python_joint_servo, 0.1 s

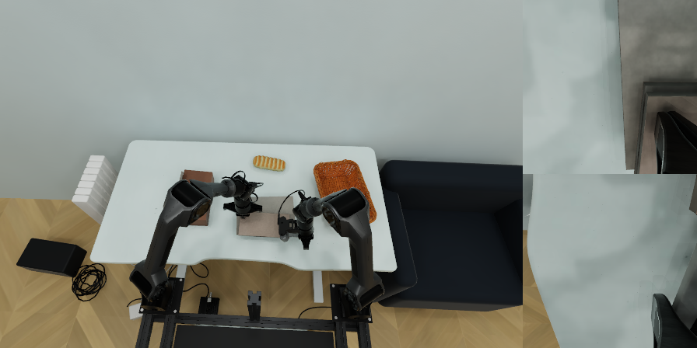R joints 31 121 -47 -11 29 -48, 233 -182 41, -5 -18 -98, 100 -1 -5, 14. L joints -37 129 -76 2 42 -41, 305 65 65, 0 1 -100, -1 -100 -1, 0. Camera -159 -10 1138, 52 1 -85, 4 -100 1
right.servo_j([0.548, 2.112, -0.828, -0.197, 0.500, -0.829])
right.gripper.move(0.014)
left.servo_j([-0.654, 2.260, -1.322, 0.040, 0.732, -0.709])
left.gripper.move(0.000)

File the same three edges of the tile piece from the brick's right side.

right.servo_j([0.579, 2.075, -0.789, -0.206, 0.508, -0.798])
right.gripper.move(0.007)
left.servo_j([-0.655, 2.270, -1.324, 0.039, 0.716, -0.707])
